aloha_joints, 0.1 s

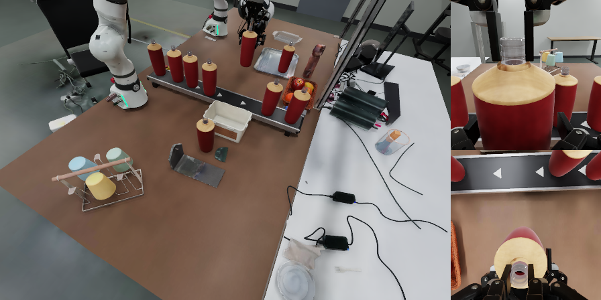R joints 29 23 18 -76 -7 98 137, 485 -73 368, 0 0 -100, -100 -3 0, 23. L joints -20 28 -27 -106 -104 139 139, 481 -79 279, 1 -97 -24, -100 -1 -1, 88. Camera 835 -1113 772, -22 55 -81, 89 45 6
[-0.344, 0.485, -0.466, -1.853, -1.819, 2.431, 2.429, 1.00, 0.513, 0.402, 0.319, -1.333, -0.129, 1.709, 2.382, 0.26]

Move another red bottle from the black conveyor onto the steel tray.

[-0.357, 0.491, -0.465, -1.838, -1.817, 2.462, 2.405, 1.00, 0.513, 0.402, 0.319, -1.333, -0.129, 1.709, 2.382, 0.00]
